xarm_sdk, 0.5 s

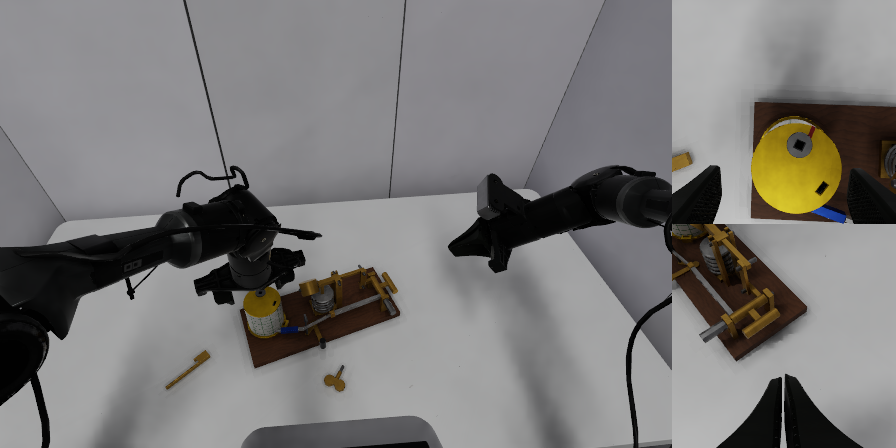R 398 -244 153, 26 68 -69, 93 -36 0, 0. L 363 101 124, 29 13 -95, 31 -95 -3, 70. Camera -36 -13 635, 73 -4 -69, -7 -100 -1
right.set_servo_cartesian([398.4, -243.6, 152.9, 180.0, -46.5, 68.6])
right.set_gripper_position(0)
left.set_servo_cartesian([363.1, 100.9, 123.5, -178.1, -18.3, 17.2])
left.set_gripper_position(593)

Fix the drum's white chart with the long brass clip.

right.set_servo_cartesian([398.3, -243.7, 152.8, 180.0, -46.5, 68.7])
left.set_servo_cartesian([345.2, 161.4, 111.2, -173.3, -5.4, -21.4])
left.set_gripper_position(323)
